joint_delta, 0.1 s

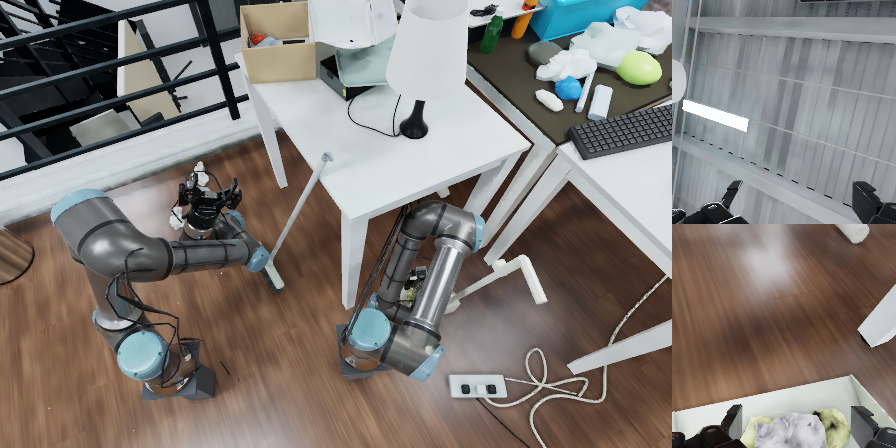R joints -123 -173 -133 73 98 -208, 308 -613 94, 57 -20 -80, -9 -98 18, 87. L joints 39 -71 122 -297 -104 61, 307 36 887, 7 -47 88, -12 88 47, 87. Camera -284 -177 1609, 51 -6 -86, -12 -99 0

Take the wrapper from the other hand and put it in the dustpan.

done
